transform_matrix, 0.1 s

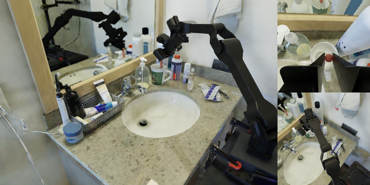R 559 -277 164, 63 -13 -77, -10 -99 9, 13. Camera 37 577 524, 54 -67 -51, -78 -62 -1
matrix: 0.770 -0.095 0.630 0.559 -0.015 -0.991 -0.131 -0.277 0.637 0.091 -0.765 0.164; gripper: 0.013

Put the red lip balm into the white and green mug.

matrix: 0.772 -0.102 0.628 0.564 -0.021 -0.991 -0.135 -0.277 0.636 0.091 -0.767 0.151; gripper: 0.000
